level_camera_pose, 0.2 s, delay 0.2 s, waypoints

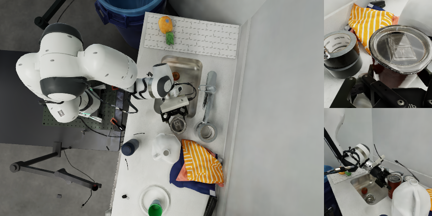R 71 1009 -28, 26 53 -81, -95 2 -30, 82. Camera 1131, -1 100 6, 100 1 0
R518752243526553419405502470082

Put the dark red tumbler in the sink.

R517750243525553419404500471042
